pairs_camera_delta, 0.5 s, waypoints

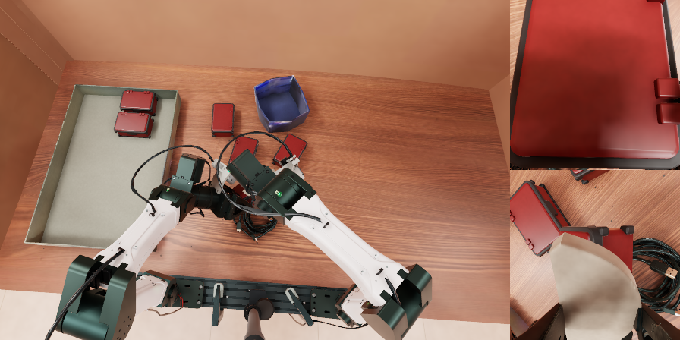R 21 45 731, -5 -3 100, 59 81 5, 45. L -37 87 797, 80 15 58, 51 33 -80, 72. Camera 893, 1 -33 -94

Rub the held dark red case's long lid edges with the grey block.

R: position x=+19 y=-4 z=+20 rotation rx=-0.5 ry=+0.7 rz=+4.7 grip=-45 | L: position x=-1 y=+0 z=+0 rotation rx=-1.8 ry=-0.5 rz=-1.7 grip=-42
